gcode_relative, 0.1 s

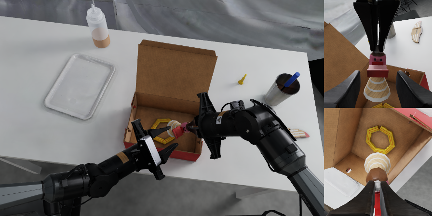R 242 -68 228, 21 42 -88, -86 -34 -37, 6. L 203 -7 219, 66 -70 -27, -74 -52 -43, 44. Camera -2 14 851, 42 2 -91, 14 -99 5

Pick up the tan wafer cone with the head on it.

T1 G91 G1 X0.0 Y0.0 Z0.0 A0.0 B0.0 C0.0 S0.0
T2 G91 G1 X1.3 Y-1.3 Z-0.4 A0.1 B0.1 C-0.1 S42.4
